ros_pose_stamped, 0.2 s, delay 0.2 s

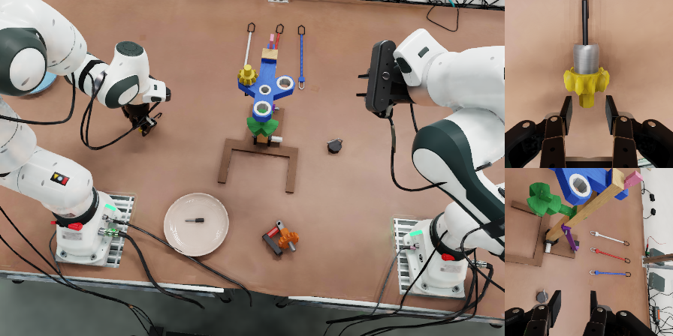R 226 -195 467, 48 37 -79, 85 0 52, 37. L 299 433 38, -16 15 -97, -55 -83 -4, 40. Camera -283 21 1153, 39 2 -92, 8 -100 1
right_pose: {position: {x: 0.2260, y: -0.1952, z: 0.4667}, orientation: {x: 0.633, y: 0.704, z: 0.318, w: 0.059}}
right_gripper: {position: 0.0366}
left_pose: {position: {x: 0.2994, y: 0.4331, z: 0.0376}, orientation: {x: -0.952, y: 0.284, z: 0.100, w: 0.050}}
left_gripper: {position: 0.0405}

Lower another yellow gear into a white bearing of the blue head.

right_pose: {position: {x: 0.2260, y: -0.1952, z: 0.4667}, orientation: {x: 0.633, y: 0.704, z: 0.318, w: 0.058}}
right_gripper: {position: 0.0361}
left_pose: {position: {x: 0.3039, y: 0.4345, z: 0.0271}, orientation: {x: -0.952, y: 0.284, z: 0.100, w: 0.052}}
left_gripper: {position: 0.0403}
